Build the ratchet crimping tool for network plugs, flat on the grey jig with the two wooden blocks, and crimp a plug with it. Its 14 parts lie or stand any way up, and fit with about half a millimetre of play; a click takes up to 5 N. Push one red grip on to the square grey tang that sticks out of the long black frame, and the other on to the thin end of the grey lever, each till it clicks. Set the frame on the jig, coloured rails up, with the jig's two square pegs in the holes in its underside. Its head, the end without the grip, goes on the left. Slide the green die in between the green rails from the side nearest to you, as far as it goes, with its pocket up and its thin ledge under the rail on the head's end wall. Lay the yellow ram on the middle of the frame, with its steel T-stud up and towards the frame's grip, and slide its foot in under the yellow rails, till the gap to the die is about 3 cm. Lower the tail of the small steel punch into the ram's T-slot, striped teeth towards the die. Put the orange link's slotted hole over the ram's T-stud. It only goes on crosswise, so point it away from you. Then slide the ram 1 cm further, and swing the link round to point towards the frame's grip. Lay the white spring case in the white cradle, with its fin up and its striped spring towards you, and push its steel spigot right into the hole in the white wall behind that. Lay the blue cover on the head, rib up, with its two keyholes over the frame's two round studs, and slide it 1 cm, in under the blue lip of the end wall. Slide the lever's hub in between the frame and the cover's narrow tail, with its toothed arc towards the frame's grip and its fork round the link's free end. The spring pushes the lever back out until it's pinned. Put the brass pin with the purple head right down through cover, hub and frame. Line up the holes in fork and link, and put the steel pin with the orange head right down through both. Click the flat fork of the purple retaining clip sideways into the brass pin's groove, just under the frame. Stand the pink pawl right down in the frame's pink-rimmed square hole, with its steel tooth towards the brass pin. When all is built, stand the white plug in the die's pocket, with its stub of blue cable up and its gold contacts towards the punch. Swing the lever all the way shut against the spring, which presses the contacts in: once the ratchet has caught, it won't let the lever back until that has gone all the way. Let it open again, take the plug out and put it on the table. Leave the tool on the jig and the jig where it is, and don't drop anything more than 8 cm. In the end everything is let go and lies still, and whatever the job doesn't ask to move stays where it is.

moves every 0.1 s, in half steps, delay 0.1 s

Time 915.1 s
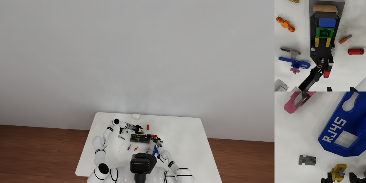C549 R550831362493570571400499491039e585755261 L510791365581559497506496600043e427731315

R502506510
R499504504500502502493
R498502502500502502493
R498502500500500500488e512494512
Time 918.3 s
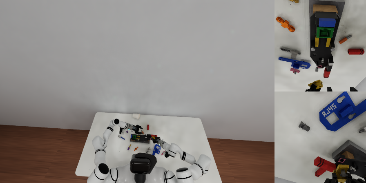C549 R540803351466579551417500445021e614727284 L510791365581559497506496600043e427731315

R462472514498462498490
R460476514498462500490
R460480516500464502490e488444551
R458484517501464504490e481450548
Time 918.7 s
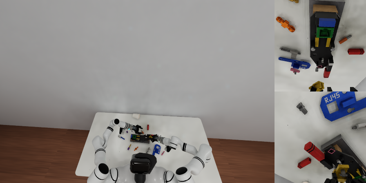C549 R532799353454580539436500423021e613713297 L510791365581559497506496600043e427731315

R457494511499464506490
R456494517501466508490
R454498519502468510490
R451508510498468511490
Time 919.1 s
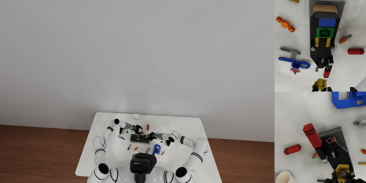C549 R524799355443578526461501408021e608710304 L510791365581559497506496600043e427731315

R451522500496468511490
R452530493498468511490
R454536493498470511490
R457534495498472511490
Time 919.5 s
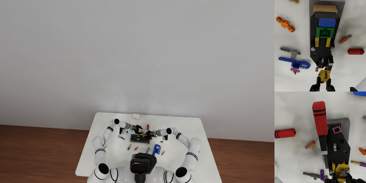C549 R517804357434574511484501401021e600720307 L510791365581559497506496600043e427731315

R468520493497484509490
R474518492497490507490
R480522499501490504490
R480522499499490504490
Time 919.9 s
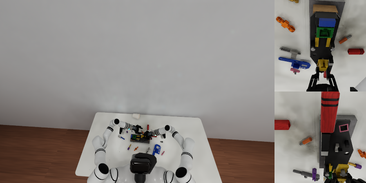C549 R513809357431572504494500400021e591726309 L510791365581559497506496600043e427731315

R483510497499494504490
R489510498
R493512497
R495514497
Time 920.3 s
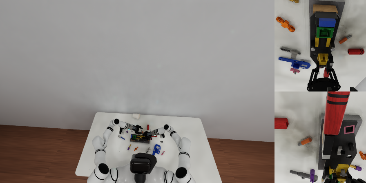C549 R511812357430571502497500400021e586729310 L510791365581559497506496600043e427731315

R496512499
R496514499
R494512499
R493506497
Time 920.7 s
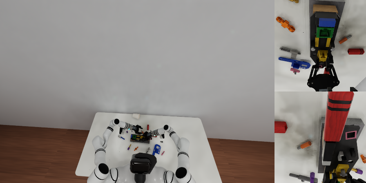C549 R511814357429571502497500400021e584730310 L510791365581559497506496600043e427731315

R496500499
hold
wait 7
R498506500500496502490
R494510499500494502490
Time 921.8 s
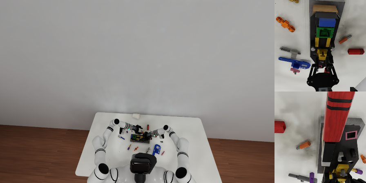C549 R511815357429570502498501400021e582730310 L510791365581559497506496600043e427731315

R489510498498494502490
R488508498501494504490
R486506500
R484502499
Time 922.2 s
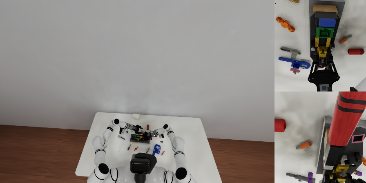C549 R509817357428569500501501400021e575731312 L510791365581559497506496600043e427731315

R484500499
R480498499
R476498500
R474498500
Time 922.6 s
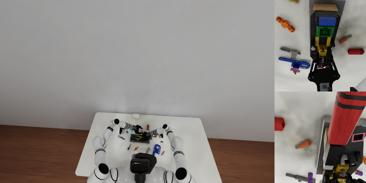C549 R507817357428569500501501400020e573731313 L510791365581559497506496600043e427731315

R479498497
R485498496
R489498496e488498502
R491498495e488498502
